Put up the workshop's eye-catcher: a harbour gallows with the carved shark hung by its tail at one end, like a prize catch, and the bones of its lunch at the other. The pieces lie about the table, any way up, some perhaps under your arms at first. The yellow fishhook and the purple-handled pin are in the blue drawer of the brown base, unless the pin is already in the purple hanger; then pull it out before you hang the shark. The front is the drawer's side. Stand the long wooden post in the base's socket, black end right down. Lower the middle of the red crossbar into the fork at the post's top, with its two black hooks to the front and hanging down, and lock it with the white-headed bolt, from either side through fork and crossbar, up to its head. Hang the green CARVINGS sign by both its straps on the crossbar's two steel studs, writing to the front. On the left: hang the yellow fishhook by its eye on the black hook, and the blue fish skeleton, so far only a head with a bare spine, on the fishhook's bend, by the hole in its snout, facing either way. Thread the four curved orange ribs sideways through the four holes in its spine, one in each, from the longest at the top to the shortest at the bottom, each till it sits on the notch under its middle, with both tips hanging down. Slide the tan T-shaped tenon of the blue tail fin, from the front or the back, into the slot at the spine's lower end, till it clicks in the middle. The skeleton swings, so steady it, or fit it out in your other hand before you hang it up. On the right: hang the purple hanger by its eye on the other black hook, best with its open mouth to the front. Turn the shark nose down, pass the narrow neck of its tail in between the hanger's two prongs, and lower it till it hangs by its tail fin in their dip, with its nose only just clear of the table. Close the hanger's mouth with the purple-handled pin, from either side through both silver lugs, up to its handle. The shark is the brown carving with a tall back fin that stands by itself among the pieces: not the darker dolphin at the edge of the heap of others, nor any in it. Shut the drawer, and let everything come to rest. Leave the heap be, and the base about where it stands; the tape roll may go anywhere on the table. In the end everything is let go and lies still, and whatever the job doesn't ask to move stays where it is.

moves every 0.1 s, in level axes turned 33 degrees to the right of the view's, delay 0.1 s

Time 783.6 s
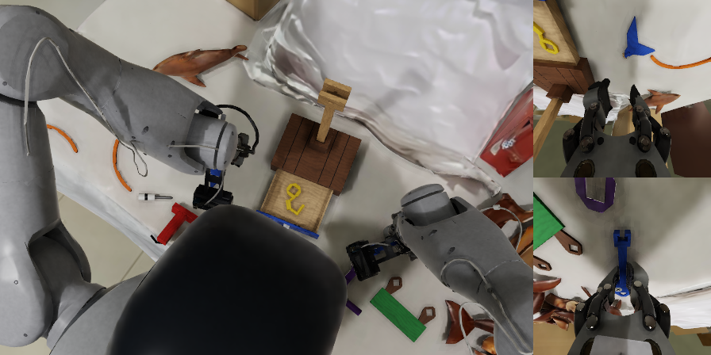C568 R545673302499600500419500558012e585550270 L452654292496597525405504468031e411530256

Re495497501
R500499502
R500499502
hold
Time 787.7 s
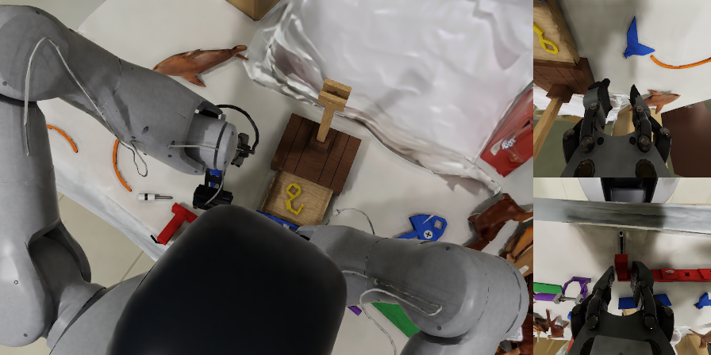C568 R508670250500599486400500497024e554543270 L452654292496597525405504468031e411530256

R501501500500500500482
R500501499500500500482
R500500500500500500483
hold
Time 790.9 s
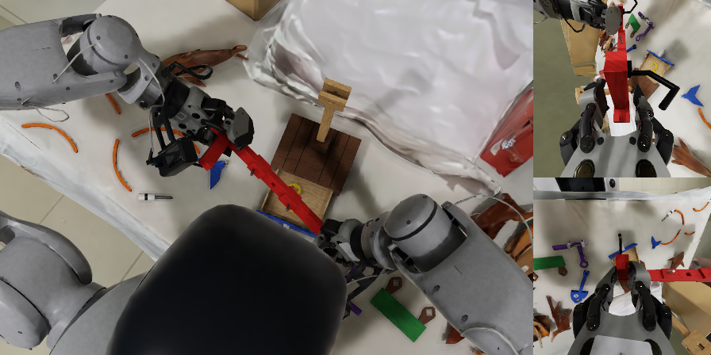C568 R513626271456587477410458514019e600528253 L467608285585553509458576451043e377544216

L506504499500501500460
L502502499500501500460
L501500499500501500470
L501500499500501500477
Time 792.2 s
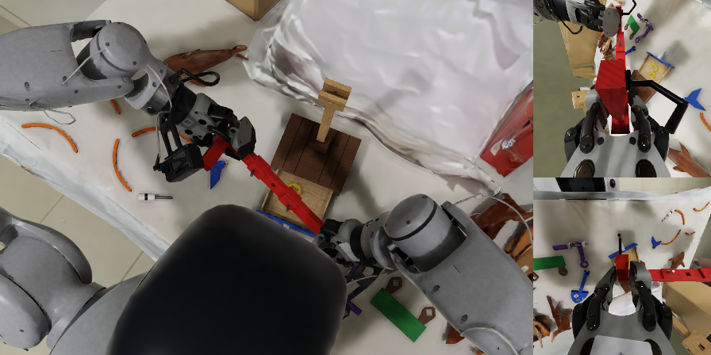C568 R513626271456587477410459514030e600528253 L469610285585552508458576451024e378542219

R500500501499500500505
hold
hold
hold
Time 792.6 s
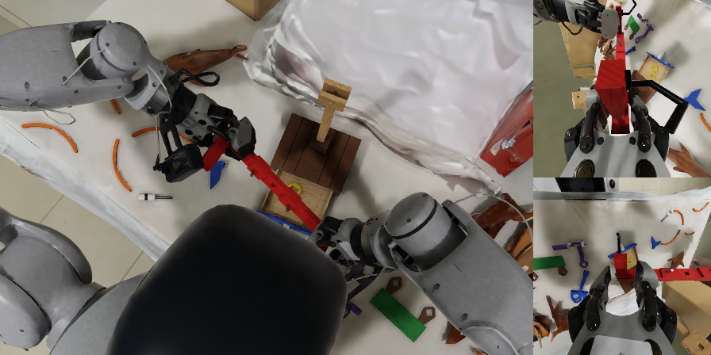C568 R513625271456587477410458514042e600528253 L470610285585552508458576451024e378542219

R508486503
R515471508
R516466513 L483491499
R515470512 L466482497501499499490
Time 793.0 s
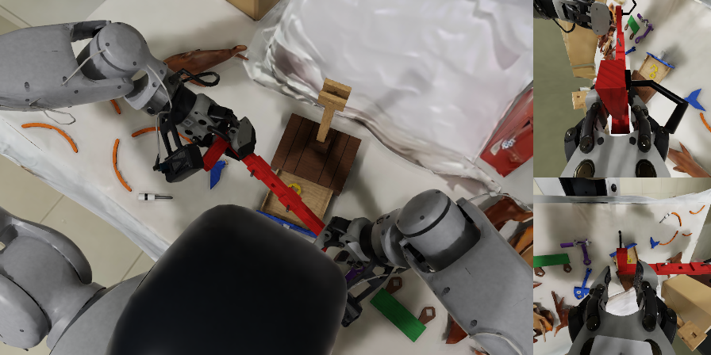C568 R517618272457587475410459514042e602526249 L468609284585553507457576451024e377544217

R509483508 L459474504504496496490
R503494505 L472477508504495494490
L464471509505494492490e500598470
L472468527509487482490e504614472
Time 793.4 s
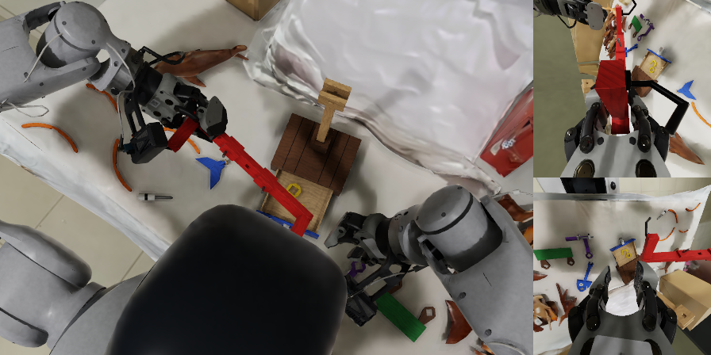C568 R519612274456587476410458514042e604524246 L456602284587548511463579451024e373553205

L483460545515480470490e510630476
L505461563518477464490e511629494
L523467577518476463490e518638513
L537480573514481471490e526643528
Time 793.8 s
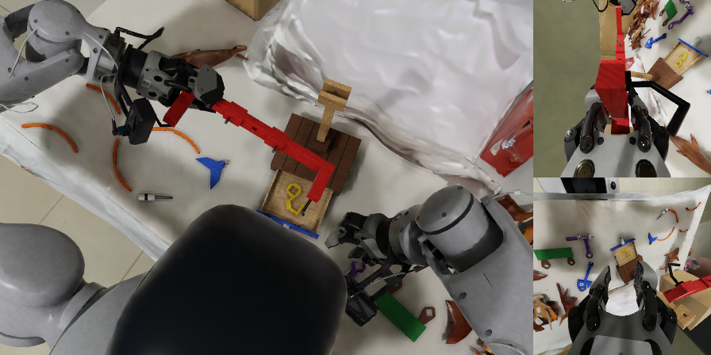C568 R519612275456587476410459514042e604524245 L454592297592522532493591460024e374562202

L539500553504490483490e536643528
L528501547503490488490e541628520
L514499547502487489490e542595516
L503499525500492493490e523539508
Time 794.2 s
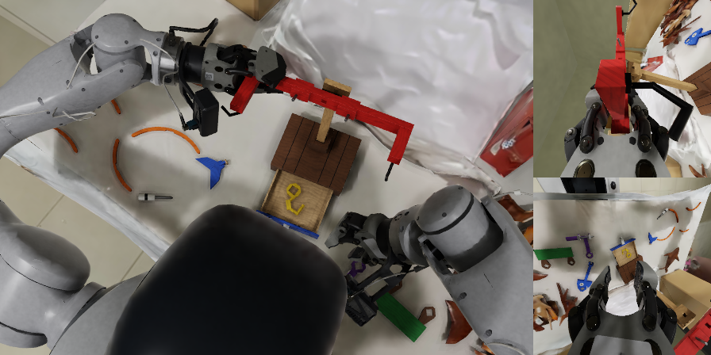C568 R520612275456587476410459514042e604524245 L469591315591502542513594468024e380593214

L502497506
L499498502
hold
hold
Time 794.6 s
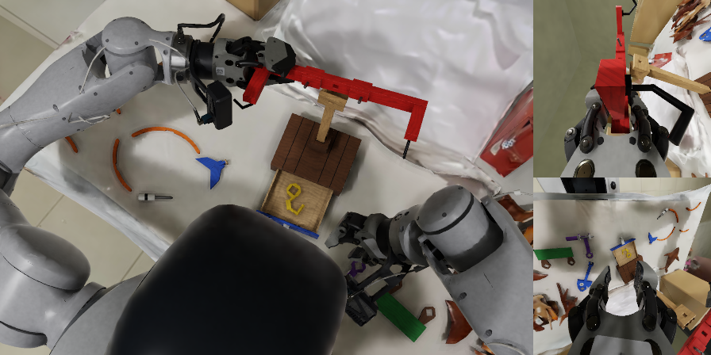C568 R520612275456587476410459514042e604524245 L470591319589498546518593468024e385602216

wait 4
L499505501500501500490
L498509502499503499490
L498510502
L499508502
L502505502
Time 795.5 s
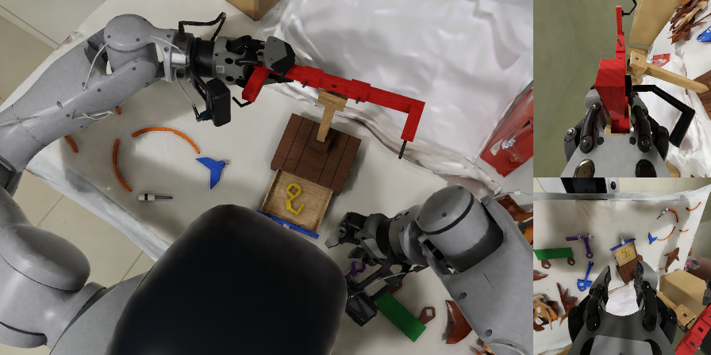C568 R520612275456587476410459514042e604524245 L469593319590498544518593467024e386603217

L503504504
L503503504504500502490
L503502502508501504490
L502502500511501507490
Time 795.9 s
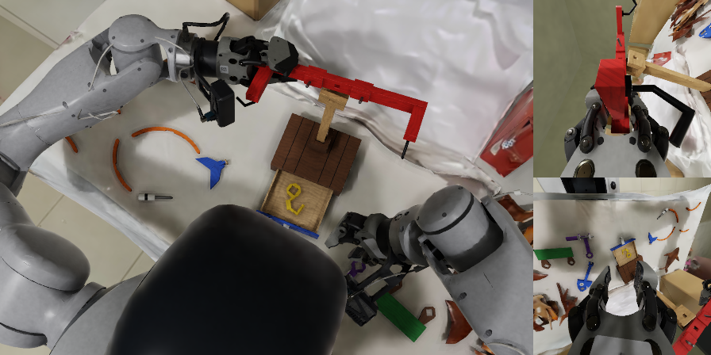C568 R520612275456587476410459514042e604524245 L470594321590498544516594471024e387604218

L501502500514501508490
L500502498514501508490
L499503498512501508490
L499503497509501507490
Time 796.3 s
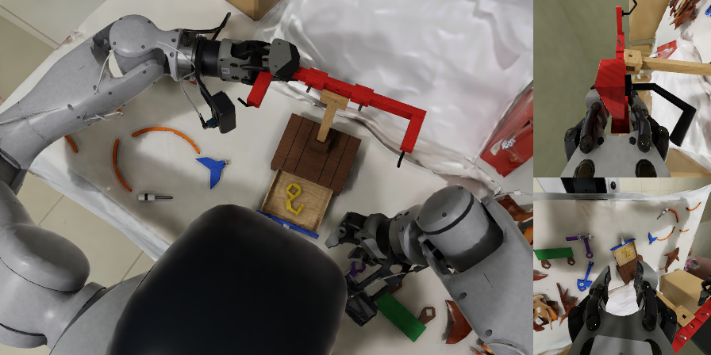C568 R520612275456587476410459514042e604524245 L470595320590499543506599490024e386603219

L499502497507500505490
L499501497504500502490
L500502498
hold
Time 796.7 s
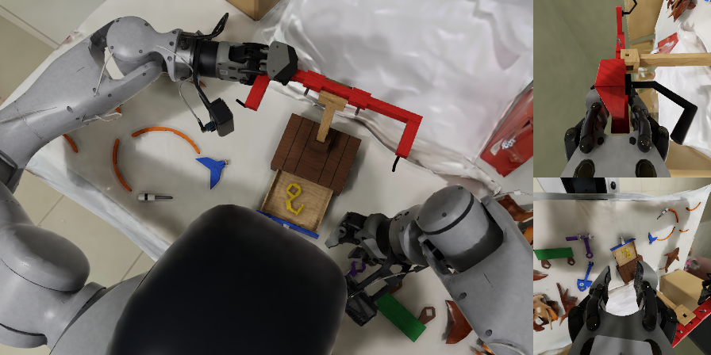C568 R520612275456587476410459514042e604524245 L470595320591500542500600498024e386602219

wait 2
L500508499
L500515500
L500513500
L500506500
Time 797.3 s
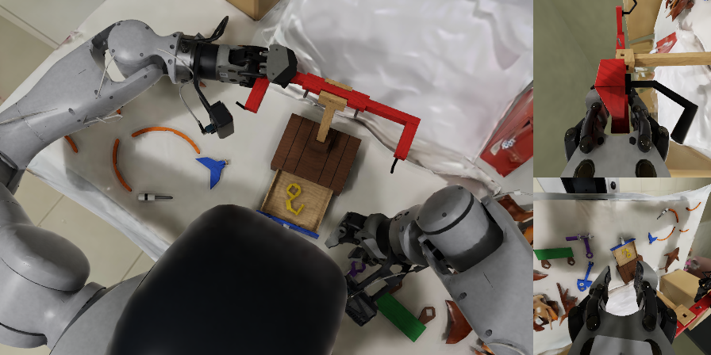C568 R520612275456587476410459514042e604524245 L470598320591500542500600499024e386602218

L500502500500500500521
L500502500500500500521
L500501500499500500517
hold
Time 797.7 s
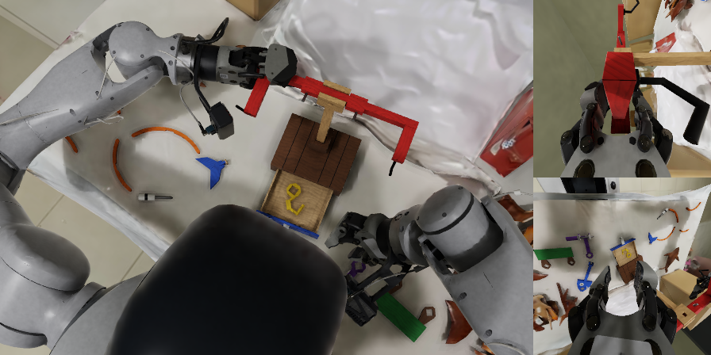C568 R520612275456587476410459514042e604524245 L470598320591500542500600499042e386603218

hold
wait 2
L490501495
L479501490
L465501487
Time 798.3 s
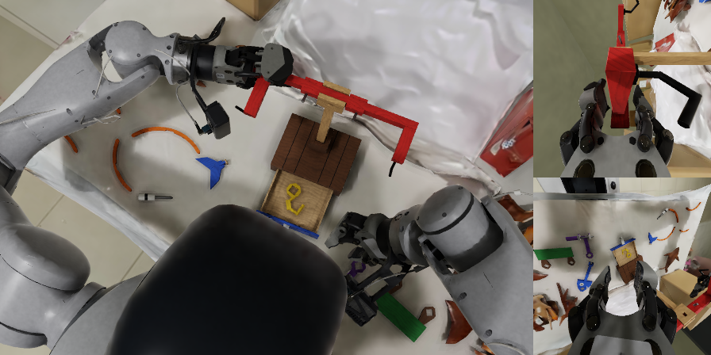C568 R520612275456587476410459514042e604524245 L467598318591500542501600498043e385601216

L456502485
L452506487499499503500
L454510489498498504500
L466533492493493516490e488471480
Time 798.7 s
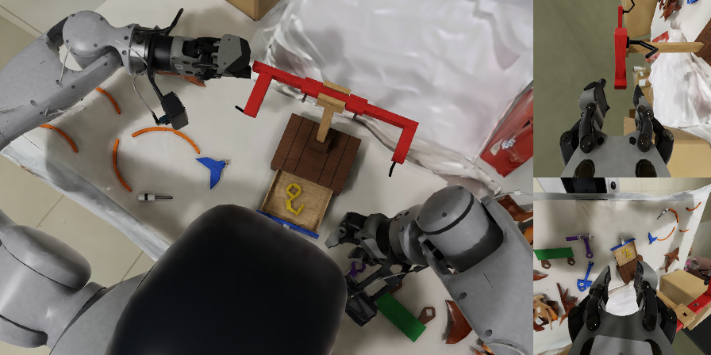C568 R520612275456587476410459514042e604524245 L451599312591501542499600498043e379592208

L477557493486488527490e487461481
L486564483488491533494
L488567476491496537500
L485556462499507536500
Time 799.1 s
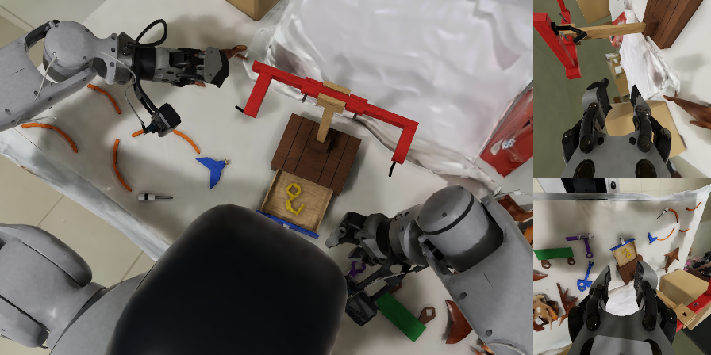C568 R520612275456587476410459514042e604524245 L440621309575542552462591482034e374578200

L480543452506516533500
L473535449510519531500
L474528449511521528500e510509454
L474525450511522528500e510494456
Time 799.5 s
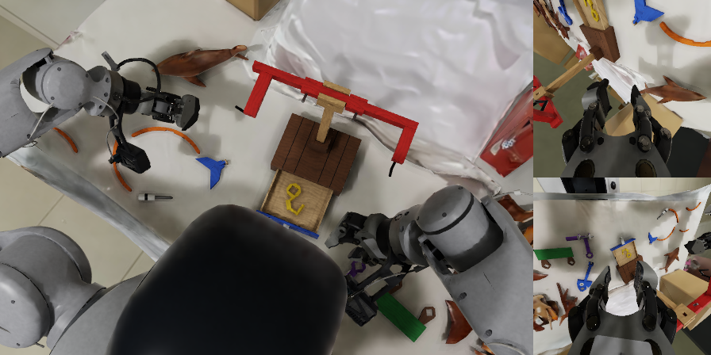C568 R520612275456587476410459514042e604524245 L431638290557570543421561505034e375577188

L479528448510523527500
L485517467505512516500
L500520458504517514500e501365557
L495522462505519518500e521345603
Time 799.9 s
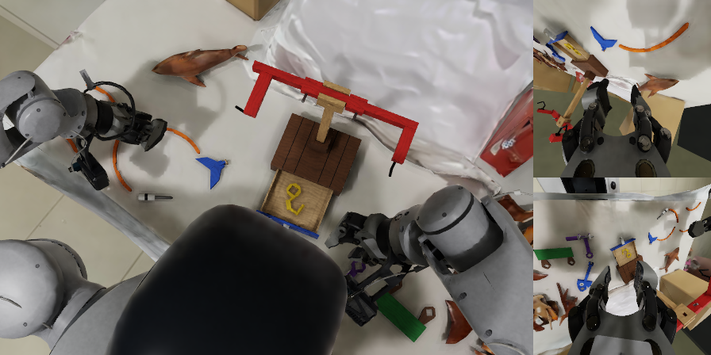C568 R520612275456587476410459514042e604524245 L420644278543579543410536523034e377564178

L492531447509529527500e577328704
L496541432511542535500e615364769
L511552418511558542500e639425817
L550561418507576534500e640478833
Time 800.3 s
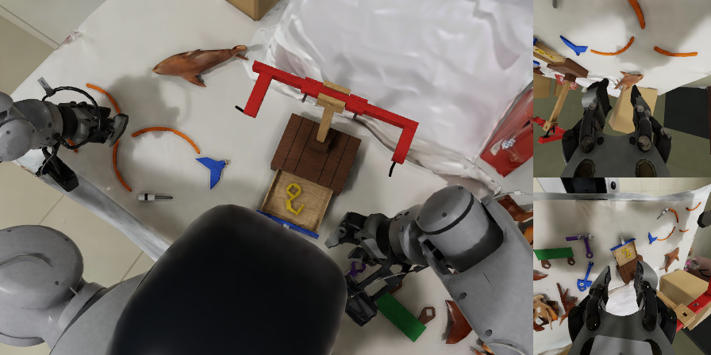C568 R520612275456587476410459514042e604524245 L399645270521582553402518511034e382538182

L592569421502593524500e645537840
L629577428497602511500e645583828
L659585433491606498500e644624803
L672590437486600489500e629642762
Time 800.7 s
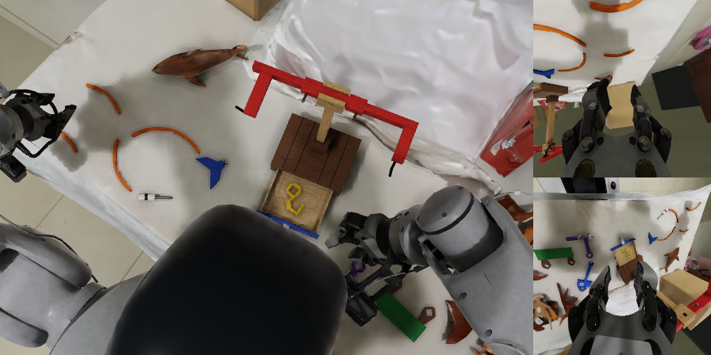C568 R520612275456587476410459514042e604524245 L379641263495582557403483517034e396515211

L675592439482591483500e613650714
L672591440480581479500e593647663
L660587440480568477500e569630610
L632572442481551478500e544598562
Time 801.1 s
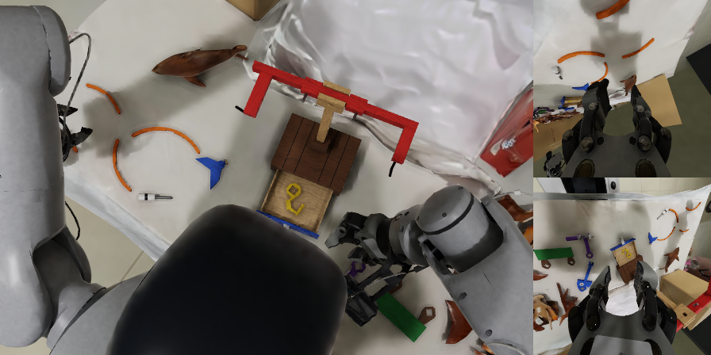C568 R520612275456587476410459514042e604524245 L396650260516585550424479561034e416528256

L575540457487525485500e519551523
L518510488496505496500
hold
hold
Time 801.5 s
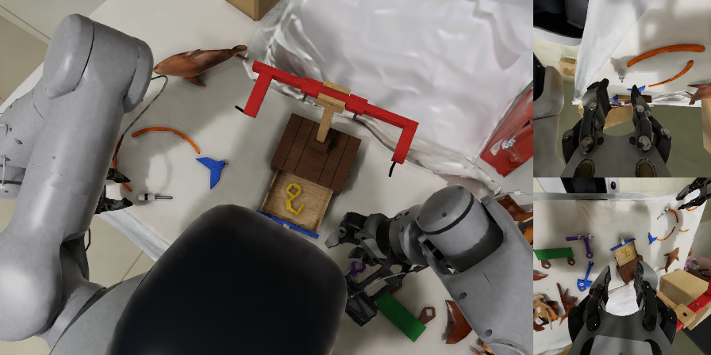C568 R520612275456587476410459514042e604524245 L422664247543586528446500584034e428548270

hold
L502500501494501507500
L504500502489501514500
L509497505485502519500e586481500
L510497505482503522500e594478489
L511497505483505521500
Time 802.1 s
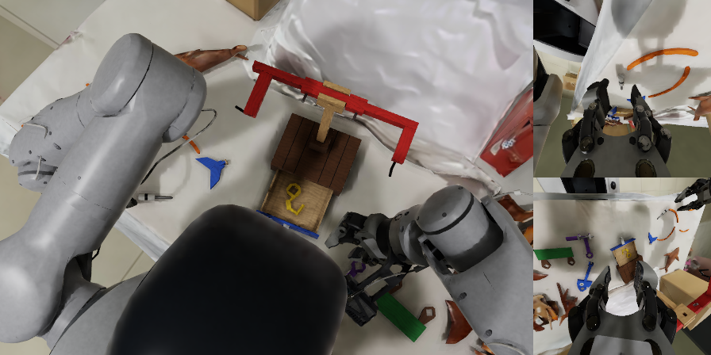C568 R520612275456587476410459514042e604524245 L423664247522597510445504583034e449542270

L511497507486503518500
L509498506489503515500e529479480
L507499507491503511500e510480486
L507499506496501504500
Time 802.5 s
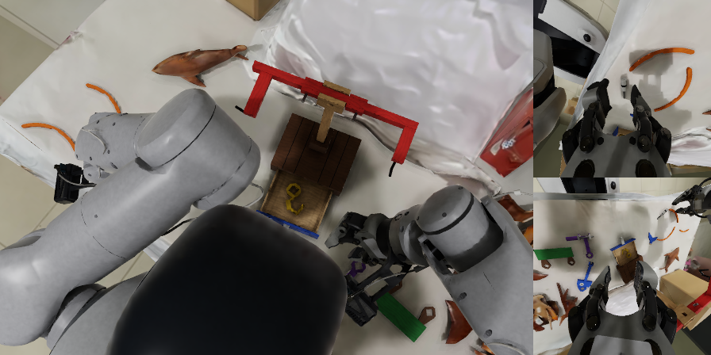C568 R520612275456587476410459514042e604524245 L425663248496599488446508584034e471535262

L503500505
hold
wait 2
L499510501503500501500
L498521501507499503500
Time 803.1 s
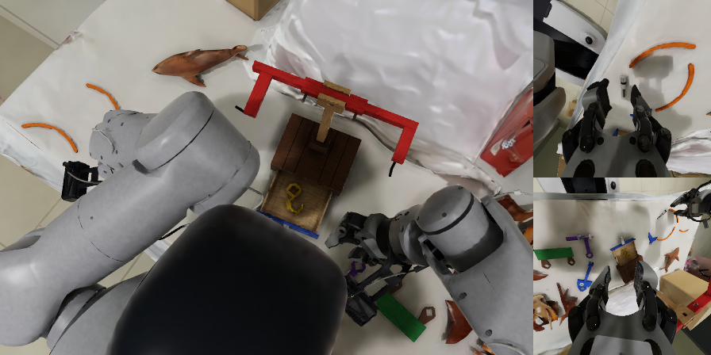C568 R520612275456587476410459514042e604524245 L426664250493599487447507584034e471533261

L500526496505499502500e475512516
L500524493502499501500e465509517
L503517497
L502511497
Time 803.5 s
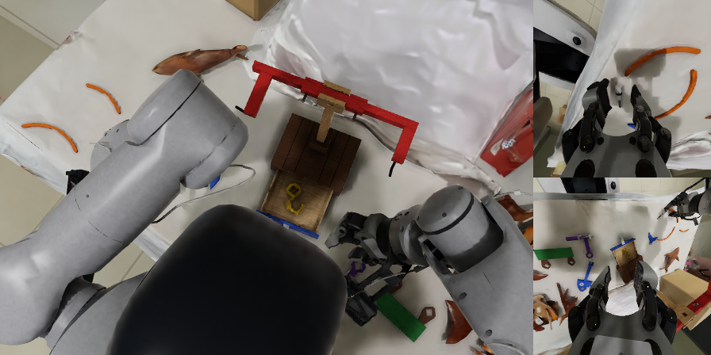C568 R520612275456587476410459514042e604524245 L425673250490599494446499584034e464538266

L500505499500500499466e484500504
L500502499500500499466e485497503
L501501501500499499479
L501500501500500500489
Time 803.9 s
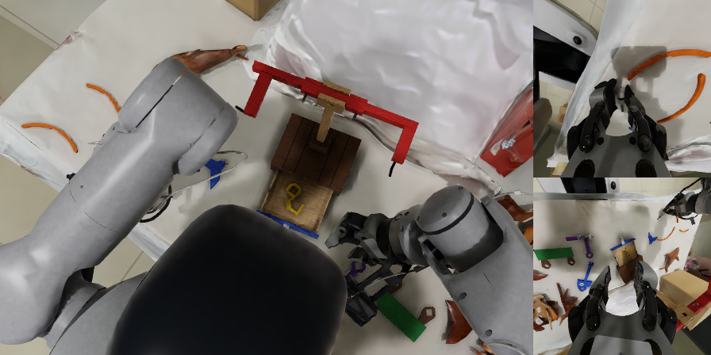C568 R520612275456587476410459514042e604524245 L425675249491599494446500584012e459539268

L501500501500500500489
L501500501500500500489
hold
hold
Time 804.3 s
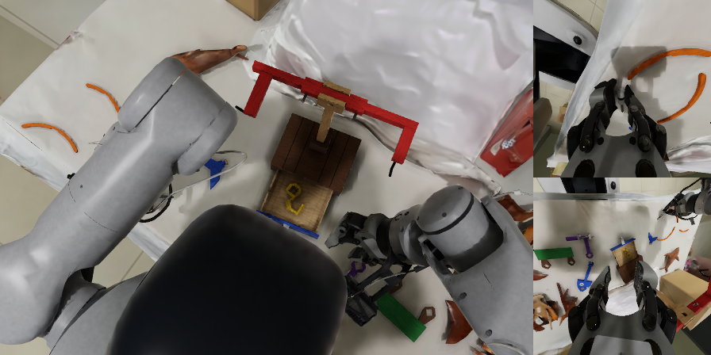C568 R520612275456587476410459514042e606525245 L425675249490599494446500584012e459537267

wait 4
R508491509503501509500 L500488500
R515481518506503518500 L501475500
R522473527507506526500 L514466508500494498490e486454479
R525469531508506531500 L527463516500489495490e479447472
R525472542508507534500 L545459525500478488490
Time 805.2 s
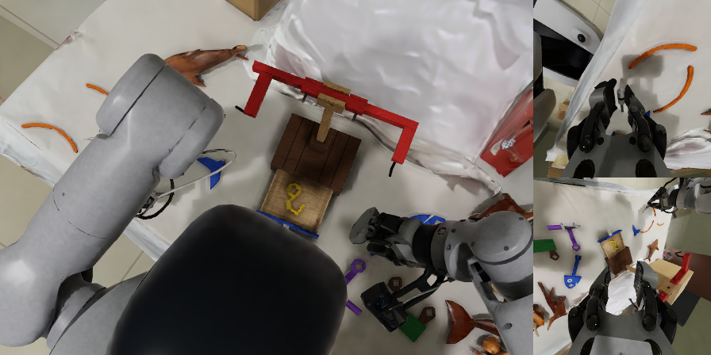C568 R526604282433573485426434512042e618533238 L429665251492599492441502581012e458526261

R522476549508507535500 L550455525499469485490
R516491558508507533500e509542514 L551452529500468485490
R509500564507507532500e494538533 L550452529499469485490e480466461
R502510565505506529500 L550452530499472486490e481472463
